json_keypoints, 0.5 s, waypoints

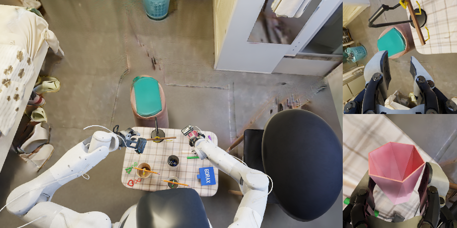R 553 -132 81, 56 16 -81, 60 -76 26, 69. L 438 197 365, 46 -45 -76, -76 25 -61, 30. Camera 77 6 1433, 42 2 -91, 7 -100 2
{"right": {"points": [486.4, -151.6, 179.1, 526.7, -98.2, 69.9, 579.8, -166.1, 92.7]}, "left": {"points": [382.1, 251.1, 456.4, 418.9, 203.3, 349.7, 456.8, 191.0, 380.0]}}

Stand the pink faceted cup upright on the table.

{"right": {"points": [477.3, -149.3, 171.9, 550.4, -98.3, 88.0, 574.3, -139.5, 97.9]}, "left": {"points": [393.2, 257.1, 471.1, 422.0, 202.9, 365.0, 465.5, 201.5, 389.3]}}
